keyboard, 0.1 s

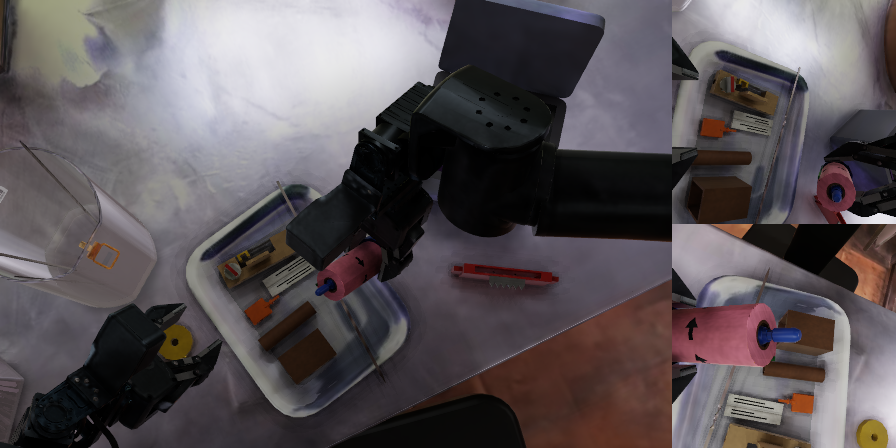R 40 904 145, -10 91 -39, -73 20 66, 43. L -156 899 56, 50 71 49, 72 -3 -69, 49. Camera 1006, 0 98 19, 100 0 0

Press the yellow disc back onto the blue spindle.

R> x43 L> a5 f8 s1 k2 q1 j2
